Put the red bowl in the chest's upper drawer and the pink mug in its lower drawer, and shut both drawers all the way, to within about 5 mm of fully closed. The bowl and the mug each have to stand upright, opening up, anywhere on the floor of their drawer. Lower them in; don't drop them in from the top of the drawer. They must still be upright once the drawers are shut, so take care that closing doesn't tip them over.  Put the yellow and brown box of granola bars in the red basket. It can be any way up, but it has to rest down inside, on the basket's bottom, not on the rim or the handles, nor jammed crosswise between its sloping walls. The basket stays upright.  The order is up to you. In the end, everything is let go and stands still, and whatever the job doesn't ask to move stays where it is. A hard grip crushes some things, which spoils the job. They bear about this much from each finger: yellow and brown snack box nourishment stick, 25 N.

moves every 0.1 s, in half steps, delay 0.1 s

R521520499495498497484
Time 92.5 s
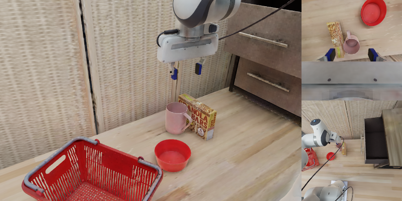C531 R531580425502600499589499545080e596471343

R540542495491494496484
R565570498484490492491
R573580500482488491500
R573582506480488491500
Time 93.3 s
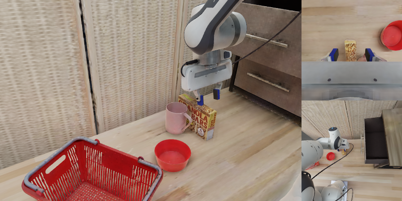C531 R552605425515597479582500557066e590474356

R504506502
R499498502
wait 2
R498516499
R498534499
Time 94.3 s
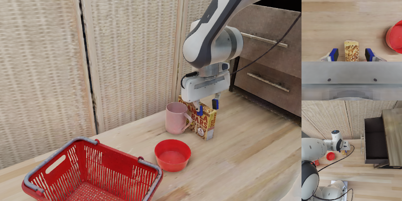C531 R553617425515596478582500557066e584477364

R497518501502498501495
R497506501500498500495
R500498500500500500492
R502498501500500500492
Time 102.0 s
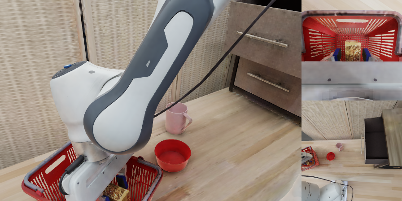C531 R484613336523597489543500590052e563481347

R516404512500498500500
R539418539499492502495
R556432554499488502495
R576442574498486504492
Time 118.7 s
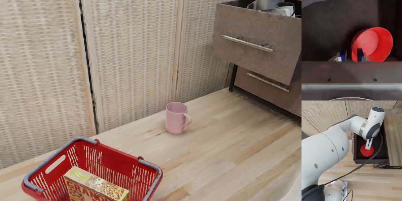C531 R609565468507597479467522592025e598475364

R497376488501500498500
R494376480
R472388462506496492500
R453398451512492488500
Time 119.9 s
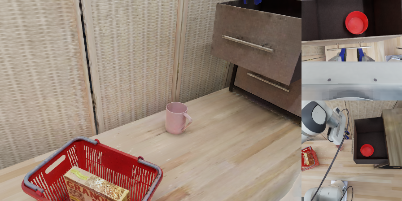C531 R577527442541589522448503585025e615473327

R502568514511494492500
R512566521510494494500
R527542526505498498500
R534520527
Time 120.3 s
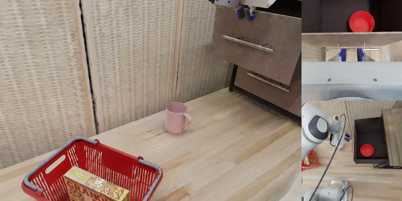C531 R577539444545584530444500583025e615473327

R539498530
R537500529
R547504536
R563502544
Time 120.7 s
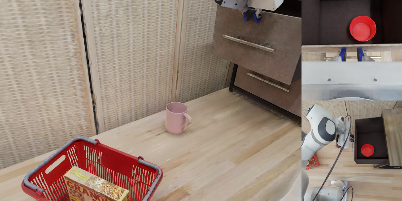C531 R585540450545584530444500583025e615473328

R578502555
R578502555
R578500555
R580500556
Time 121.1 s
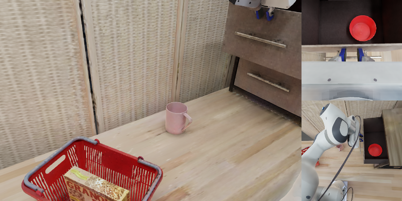C531 R599540459545584530444500583025e614472331

R580502556
R580502556
R575502551
R570500549
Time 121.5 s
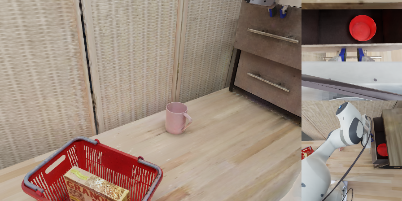C531 R617540471545584531444500583026e612472338

R546500533
R528500520
R508502506
R505502504
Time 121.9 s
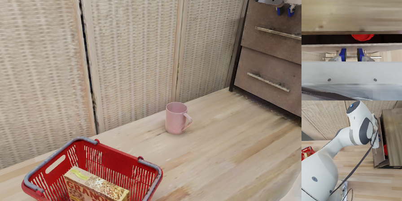C531 R623540476545584530444500583026e610472342

R505502503
R504502502
R504500502
R504500502
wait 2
R503500504
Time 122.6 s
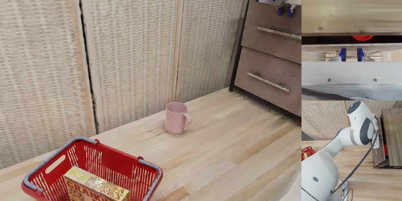C531 R623540476545584530444500583026e610472342

R506500505
R508500506
R506500505
R505500504
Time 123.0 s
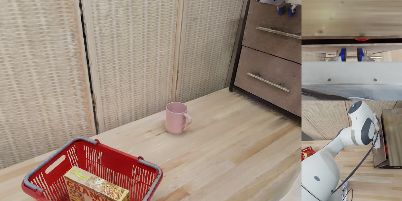C531 R624540477545584530444500583026e610472343

R506500505
R508500506
R508500506
R500500500
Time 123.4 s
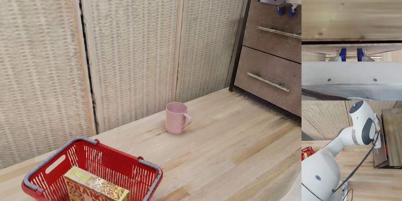C531 R625540477544584530444500583026e610472343

hold
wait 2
R477504483502502501500
R455508465505504503500
R441532447518516504511
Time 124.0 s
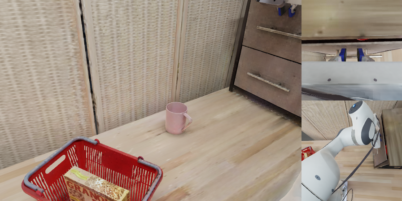C531 R623541476544584531445498584026e610472342

R449552445531526506511
R466580451540532508506
R482556469530522507500
R488552474531522506500
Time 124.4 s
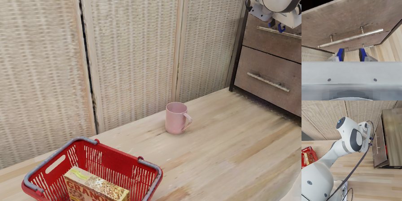C531 R614552466546579539462478590036e612472335

R488530483524520505500
R486562478530522503500
R495548487523520507500
R496560489531524506500
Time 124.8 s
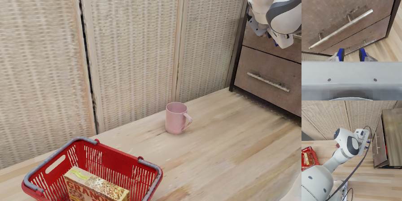C531 R612562463550573546478459589036e610472334

R494548490526520506500
R500564496531522504500
R506558501526520506500
R513570506529524505500
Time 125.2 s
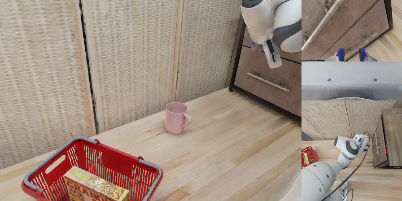C531 R613574461555566551494442581036e607471340

R506556505525520508500
R513566510531524506500
R510544511526520506500
R515560516531524504500
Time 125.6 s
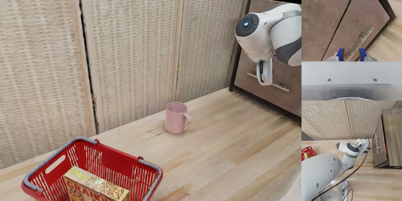C531 R616587462561559553511428568036e602472353

R507540512526518506500
R510552511535526506500
R510554511548538512500
R513556515543534507500
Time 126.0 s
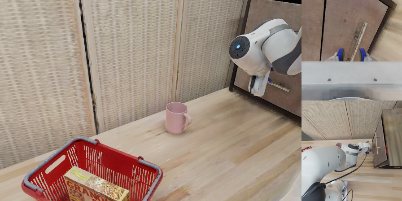C531 R620598464570548552530413540036e595477367

R509550518531524504500
R523522522516512503500
R530516521504504500500
R530516521
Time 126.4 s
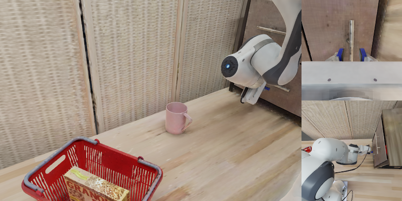C531 R625606468575542550535409524036e591483379

R526514524
R509510513502500501465
R502502505502500501465
R494498499502498501479
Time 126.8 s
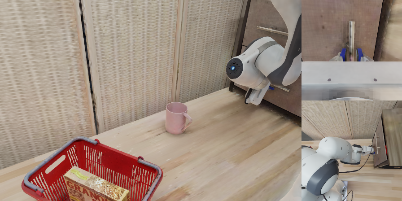C531 R629608471576542550535409524011e591485382

R494500499499498502491
R494500499499498502491
R494500499500498500491
R494500499
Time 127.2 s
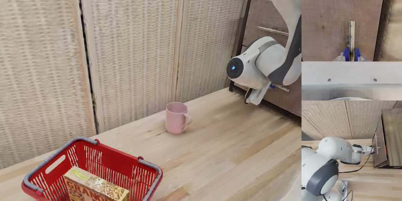C531 R629608471575542550535409524011e591485382

R496498500
R496498500
hold
hold
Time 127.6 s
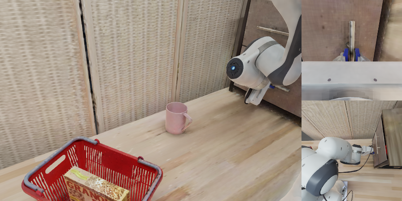C531 R628608470575542551535409524011e591484381

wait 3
R478500485
R456500466
R433500450
R426498447
R427498448
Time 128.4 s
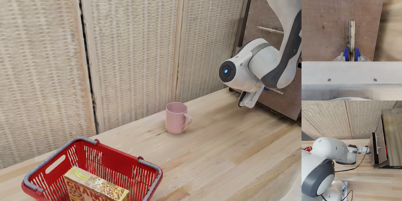C531 R618608464575542552535409524011e589483378

R427498448
R427498450
R428498450
R428498450
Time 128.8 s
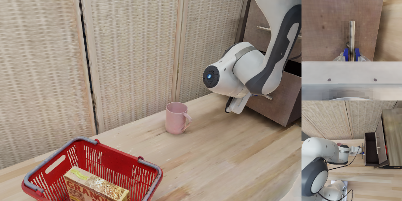C531 R603608453575542552535409524011e585481373

R427498450
R431496454
R438496459
R461496475
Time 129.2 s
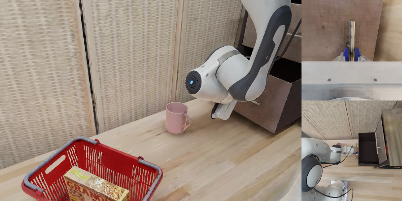C531 R587608442575542552535409524011e580480369

R477496487
R495496497500502500525
R499496502500502500525
R502498501500504500519
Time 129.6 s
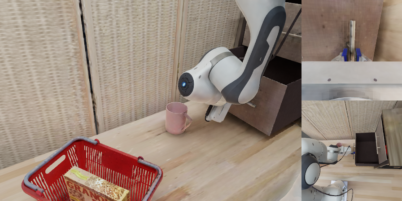C531 R584608441574542552534409524032e579480367

R507500499
R506500501
R506500501
R504502500
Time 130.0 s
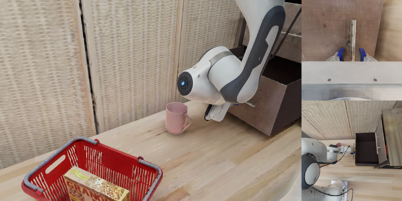C531 R584608440575542551534409524034e579479367

hold
hold
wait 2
R482490487
R463480476
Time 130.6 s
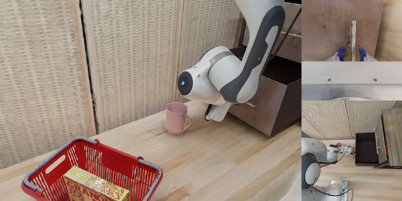C531 R584608440575542550535409524034e579479367

R433468468493498510500
R423466470486500520500
R410470484473500538500
R401476490466500548500
